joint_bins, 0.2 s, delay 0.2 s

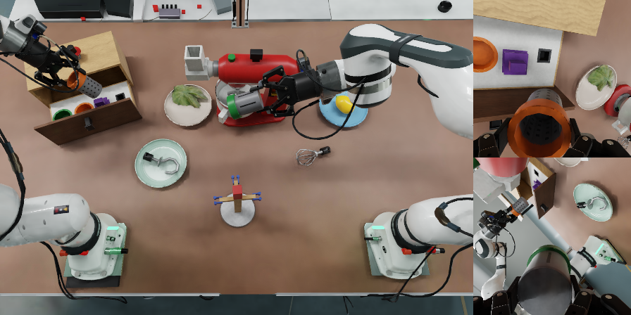R joints 6 -11 32 -139 100 120 6, 330 -29 369, -13 94 -30, -63 -31 -71, 61. L joints 9 1 8 -123 -27 109 3, 488 571 255, -6 -48 -88, 45 -79 41, 71. Camera -106 22 1058, 36 1 -93, 0 -100 -1

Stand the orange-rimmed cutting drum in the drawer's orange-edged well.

129 129 128 123 143 122 121 60 126 127 125 117 161 152 112 87
